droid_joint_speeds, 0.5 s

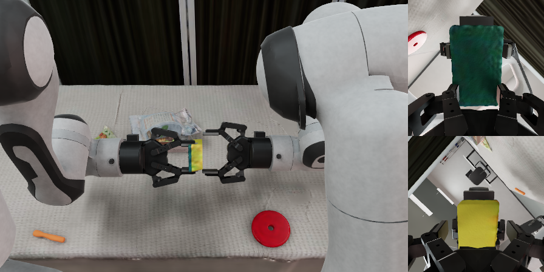R joints 27 30 -29 -140 92 74 -78, 393 -11 158, -5 100 3, -69 -1 -72, 85. L joints -9 14 13 -153 -90 87 -12, 354 20 191, 4 -100 0, 69 3 72, 47. Camera -112 -25 837, 63 2 -77, 3 -100 0

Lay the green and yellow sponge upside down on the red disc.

[0.04, -0.02, 0.04, -0.01, 0.06, 0.05, 0.00, 0.00, 0.00, 0.00, 0.00, 0.00, 0.00, 0.00, 0.01, 0.92]
